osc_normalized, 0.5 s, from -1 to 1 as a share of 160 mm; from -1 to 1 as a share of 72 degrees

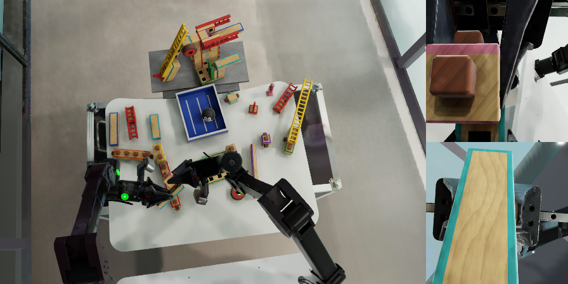R 351 124 202, -18 98 11, -54 -19 82, 31. L 308 137 181, -16 -92 -34, -55 -20 81, 31. Camera 150 25 1200, 29 -4 -96, -13 -99 0

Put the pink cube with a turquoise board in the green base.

[-0.012, -0.009, -0.014, 0.000, 0.000, 0.000, 0.68, 0.001, -0.002, 0.000, 0.000, -0.001, -0.001, 0.67]
